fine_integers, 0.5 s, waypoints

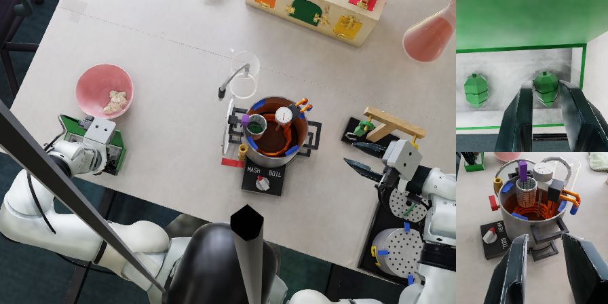R 306 -137 211, 13 90 -42, 99 -14 0, 26. L 137 342 21, 20 1 -98, 6 -100 1, 19. Camera 87 24 936, 18 7 -98, 38 -92 0
30622,-13676,21071,-16451,-14244,-10548,2571,13690,34241,2102,-31238,-910,-3197,1947

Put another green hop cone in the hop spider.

30622,-13648,21058,-16435,-14246,-10556,2590,14738,31824,6447,-31865,430,-3465,812
